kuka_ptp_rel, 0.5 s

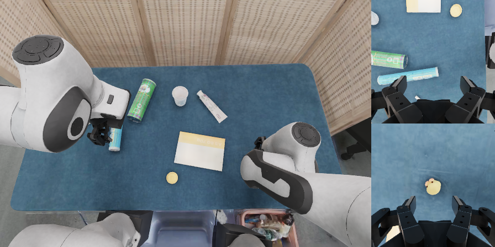R joints 15 -7 -17 -166 -2 159 31, 345 -254 89, 0 3 -100, -97 -24 0, 58. L joints -1 -41 0 -153 1 112 45, 331 249 320, 0 2 -100, -100 3 0, 85. Camera 158 1 878, 35 6 -93, 15 -99 -1

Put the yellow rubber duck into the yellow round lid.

R: PTP_REL {A1 0.05, A2 3.13, A3 0.09, A4 0.16, A5 -0.10, A6 3.10, A7 0.14}
R: GRIP(58.2)
